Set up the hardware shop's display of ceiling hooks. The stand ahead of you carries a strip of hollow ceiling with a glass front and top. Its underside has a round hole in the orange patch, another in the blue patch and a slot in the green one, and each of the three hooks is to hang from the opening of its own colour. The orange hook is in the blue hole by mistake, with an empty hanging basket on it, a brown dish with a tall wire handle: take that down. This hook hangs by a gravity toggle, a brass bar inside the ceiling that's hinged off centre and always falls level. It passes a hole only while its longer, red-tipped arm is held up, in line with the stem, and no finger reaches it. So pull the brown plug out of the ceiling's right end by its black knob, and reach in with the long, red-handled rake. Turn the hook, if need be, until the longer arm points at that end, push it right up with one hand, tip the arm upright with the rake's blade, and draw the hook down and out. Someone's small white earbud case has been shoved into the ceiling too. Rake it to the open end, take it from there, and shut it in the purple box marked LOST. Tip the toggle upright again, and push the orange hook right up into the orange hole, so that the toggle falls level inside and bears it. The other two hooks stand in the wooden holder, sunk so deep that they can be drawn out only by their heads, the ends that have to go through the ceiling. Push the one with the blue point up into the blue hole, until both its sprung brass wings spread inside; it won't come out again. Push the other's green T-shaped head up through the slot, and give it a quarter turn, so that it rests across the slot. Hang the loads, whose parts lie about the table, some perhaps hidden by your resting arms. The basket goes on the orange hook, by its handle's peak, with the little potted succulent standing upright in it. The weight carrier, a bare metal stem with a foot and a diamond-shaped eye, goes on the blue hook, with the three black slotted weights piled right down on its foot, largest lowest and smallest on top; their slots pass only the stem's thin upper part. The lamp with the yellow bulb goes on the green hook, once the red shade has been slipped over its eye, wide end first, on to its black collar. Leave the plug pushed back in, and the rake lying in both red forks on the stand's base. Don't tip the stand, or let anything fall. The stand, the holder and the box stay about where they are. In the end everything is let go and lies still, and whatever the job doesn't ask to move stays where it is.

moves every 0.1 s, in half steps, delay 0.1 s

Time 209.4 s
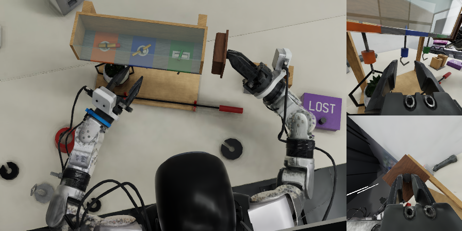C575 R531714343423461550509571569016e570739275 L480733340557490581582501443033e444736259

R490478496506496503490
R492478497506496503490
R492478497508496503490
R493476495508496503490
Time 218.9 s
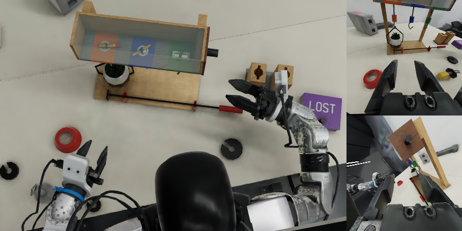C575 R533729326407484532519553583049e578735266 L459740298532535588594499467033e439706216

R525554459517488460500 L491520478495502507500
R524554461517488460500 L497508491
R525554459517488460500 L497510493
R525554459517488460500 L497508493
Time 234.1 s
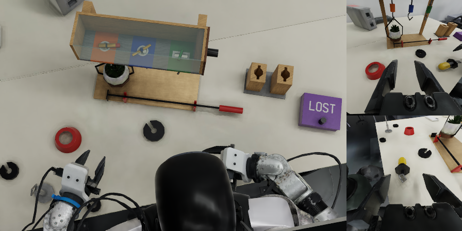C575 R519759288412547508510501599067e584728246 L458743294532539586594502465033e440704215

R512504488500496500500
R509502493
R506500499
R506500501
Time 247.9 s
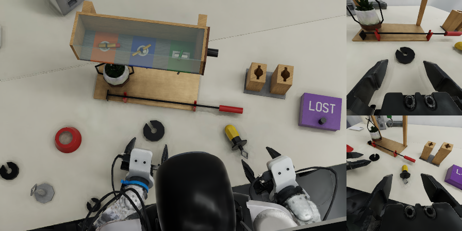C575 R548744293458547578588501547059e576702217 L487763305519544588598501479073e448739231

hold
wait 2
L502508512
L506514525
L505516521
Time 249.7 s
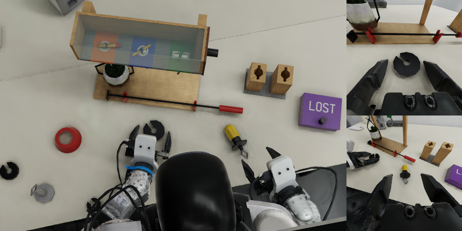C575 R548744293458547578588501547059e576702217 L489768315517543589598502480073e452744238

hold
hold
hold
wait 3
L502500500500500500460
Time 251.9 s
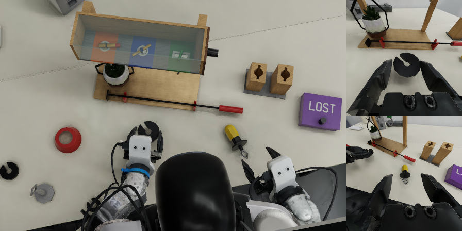C575 R548744293458547578588501547059e576702217 L485759311511545589599502487056e450741236

L438486468504468499490
L438482472508468501490
L433484465506466503490
L439488466506470503490e490468462
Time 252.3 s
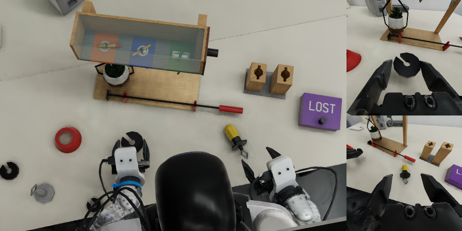C575 R548744293458547578588501547059e576702217 L474757304494545589600500507056e449738227

L436486468506468503490e489466466
L433486463506466501490
L439494462504468501490
L439488466506468503490
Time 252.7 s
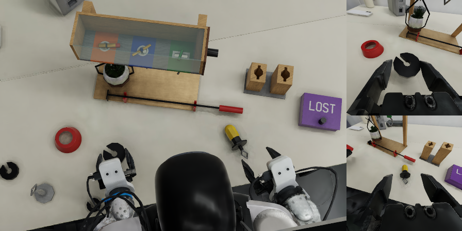C575 R548744293458547578588501547059e576702217 L464757297477545586597500526056e449732219

L433488463506466503490
L439492462502470502490
L435492461504468503490e500468476
L432492459504466503490e499468480
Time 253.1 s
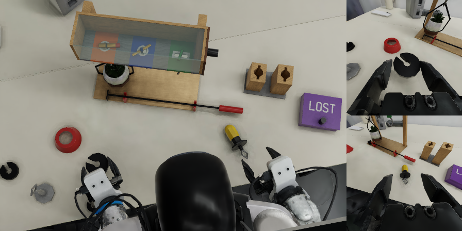C575 R548744293458547578588501547059e576702217 L454756291461544581590500543056e450727213

L440496460502470502490
L442496460500470502490
L447496463500474502490
L449498463500474500490
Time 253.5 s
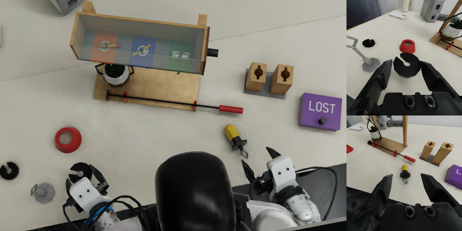C575 R548744293458547578588501547059e576702217 L444755284447543573581500558056e451723210

L456498469500478500490
L471500479500486502490
L475500482500488502490
L477500482500488502490e494488499
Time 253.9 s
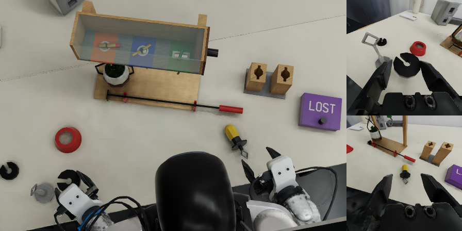C575 R548744293458547578588501547059e576702217 L438755280440543568575499567056e452721208

L477500480498488502490e492486501
L479502480498490502490
L481504481498490502490
L480502483498490502490
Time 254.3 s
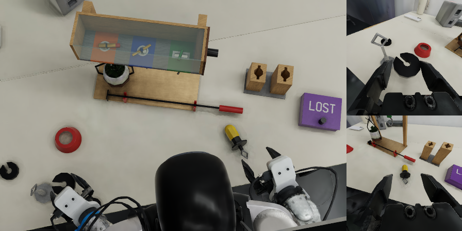C575 R548744293458547578588501547059e576702217 L435755278436543564571499571056e451720208

L480500483498490502490
L484500483498492502490
L488500488
L491502491
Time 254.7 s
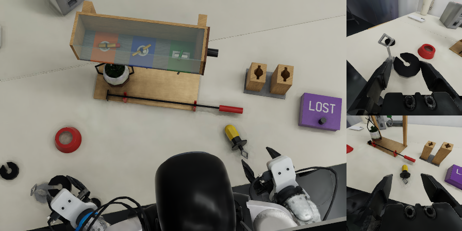C575 R548744293458547578588501547059e576702217 L433755277434543562568499573056e451719208

L493502493
L495500493
L495500493
L495500493
L495500493
L495500493
L495500493
L495500493
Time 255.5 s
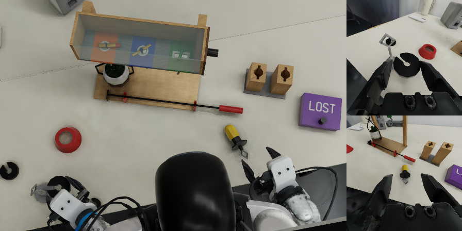C575 R548744293458547578588501547059e576702217 L433755277433543561567499574056e451719208

L497500495
hold
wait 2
L485500495
L469500493
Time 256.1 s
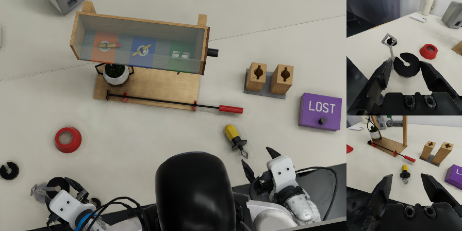C575 R548744293458547578588501547059e576702217 L432755276433543560567500574056e451719208

L461502494
L460500498
L462500498
L464500498
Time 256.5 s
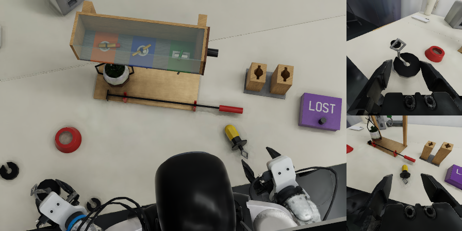C575 R548744293458547578588501547059e576702217 L426755275433543560567501574056e449716208

L468504499
L472506500
L482518499
L489524502
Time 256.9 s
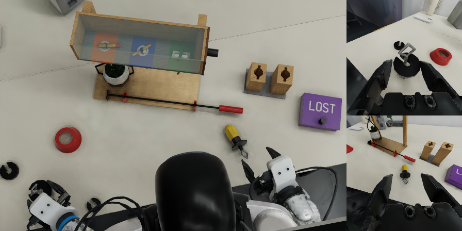C575 R548744293458547578588501547059e576702217 L421756274433543560567501574056e448715208

L496532501
L500532500
L500526500
L500516500
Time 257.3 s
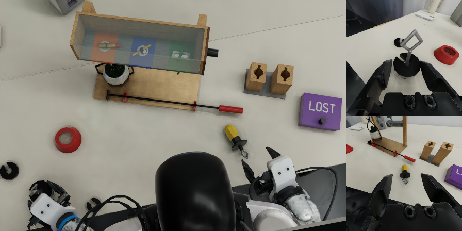C575 R548744293458547578588501547059e576702217 L420761275432543560566500575056e449719209

L500512500
L500512502
L500516502
L500516502
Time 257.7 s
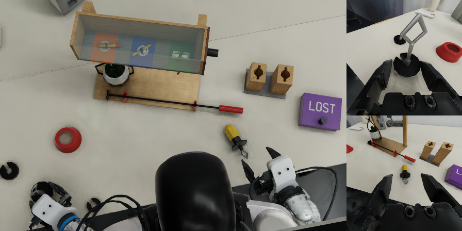C575 R548744293458547578588501547059e576702217 L420764274432543560566500575056e450721209

L500514502
L500508502
hold
hold
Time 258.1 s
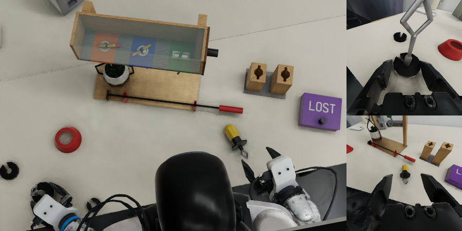C575 R548744293458547578588501547059e576702217 L420766274432543560566500575056e451723210

hold
hold
hold
hold
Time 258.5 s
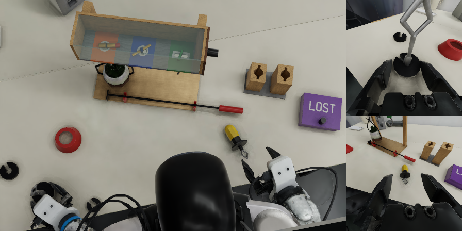C575 R548744293458547578588501547059e576702217 L420766275432543560566500575056e451723210

hold
R491500509505490495486 L500500502500500500514
R481502517509480491486 L500500500500500500513
R469506527517468484492 L500500500500500500511
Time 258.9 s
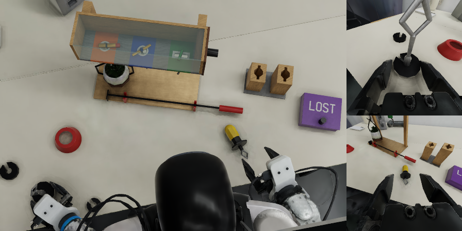C575 R547744294456546577587500550050e577704219 L420766275433543560567500575061e451723210

R469512529517466482500
R467514529517464480500e543532562 L517488480
R467514529517464480500e540526565 L534476463498502500500
R467514531519464481500 L514470452491514503500
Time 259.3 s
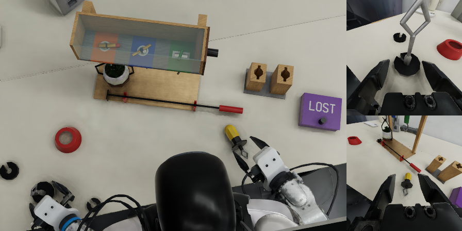C575 R540745299444543571573485567046e584710227 L422765273433543560567501574067e451721209

R468510533521464483500 L481472454487524506500
R469514529517464482500 L445480463484532510500
R471516528517466480500 L424488466484530510500
R481512519512476486500 L439494476489520506500
